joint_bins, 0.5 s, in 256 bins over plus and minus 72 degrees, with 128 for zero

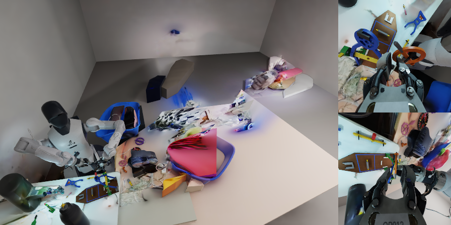R joints -128 84 133 -90 -72 -22 -47, 370 83 335, -10 56 -82, -5 82 57, 29. L joints 5 -34 -6 -94 -17 -38 -64, 425 137 269, -3 -63 -78, -94 -24 23, 10. Camera 1532 217 1658, -66 42 -62, 53 85 0

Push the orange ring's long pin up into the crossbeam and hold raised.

124 130 128 128 129 129 132 61 128 128 128 128 128 128 128 0
